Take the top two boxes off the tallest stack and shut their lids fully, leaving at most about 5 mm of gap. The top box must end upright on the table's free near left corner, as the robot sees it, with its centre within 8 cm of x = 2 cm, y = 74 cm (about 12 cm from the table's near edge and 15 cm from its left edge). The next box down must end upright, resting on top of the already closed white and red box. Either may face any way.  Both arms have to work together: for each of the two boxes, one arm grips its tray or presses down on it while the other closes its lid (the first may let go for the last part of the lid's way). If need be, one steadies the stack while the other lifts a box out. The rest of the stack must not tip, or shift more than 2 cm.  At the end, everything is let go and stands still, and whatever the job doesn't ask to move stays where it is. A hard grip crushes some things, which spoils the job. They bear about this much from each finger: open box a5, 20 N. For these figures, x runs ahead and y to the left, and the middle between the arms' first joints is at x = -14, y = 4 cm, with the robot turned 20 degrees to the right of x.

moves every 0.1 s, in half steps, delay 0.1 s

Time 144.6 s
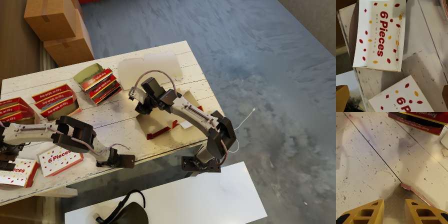C562 R470694359436573523534500594020 L336696301452588494501508600094

L550440580508526514500
L537444562508520514500
L537446562508520514500
L544450567507520511500
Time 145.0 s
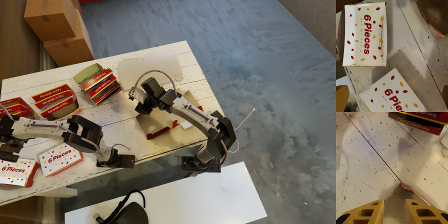C562 R470694359436573523534500594020 L342691309449586501511505599094

L554446579509524512500
L540450559508518514500
L540452559509516512500
L546458568509518510500
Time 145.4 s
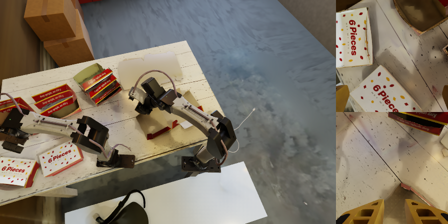C562 R470694359436573523534500594020 L348686319446584508521504598094

L553456581509520510500
L543460558509514510500
L543462556509512510500
L547466564509512510500
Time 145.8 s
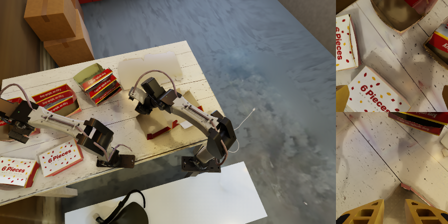C562 R470694359436573523534500594020 L354682329445582516531503595094

L557464578509516510500
L543466552508508507500
L540470549508506507500
L541472556505506508500
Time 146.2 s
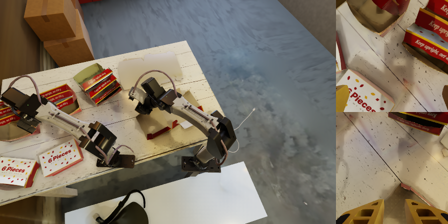C562 R470694359436573523534500594020 L360681339446581523540501592094

L550468572507512509500
L538470548507506509500
L536470547509504510500
L539472557509504512500
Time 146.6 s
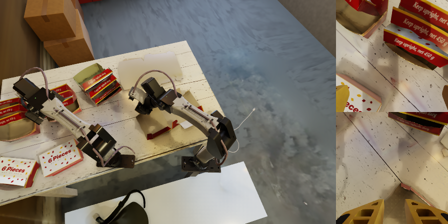C562 R470694359436573523534500594020 L366680350448581528548500588094

L546474572509508510500
L532476546507502509500
L530478547508502507500
L532480558507504509500
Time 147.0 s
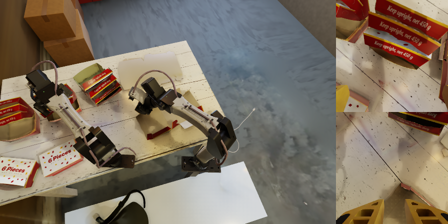C562 R470694359436573523534500594020 L372679360448579533554500584094

L541484575508508507500
L528482553506502507500
L526480552506502507500
L529472562510504508500
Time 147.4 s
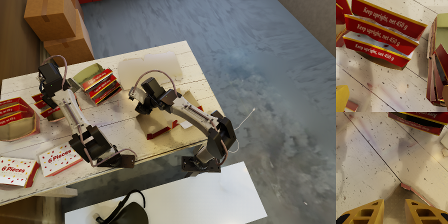C562 R470694359436573523534500594020 L378682369450579535559502581094

L537466579512508509500
L526460558514504509500
L526460558514504509500
L529458566514504509500
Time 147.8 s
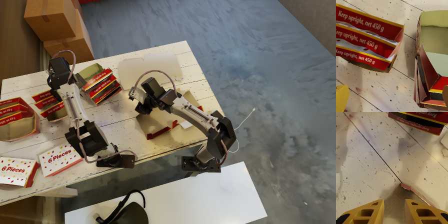C562 R470694359436573523534500594020 L383683379452579538564502577094

L538460582514508509500
L529464562512504507500
L518466562512504507500
L512466572514504507500
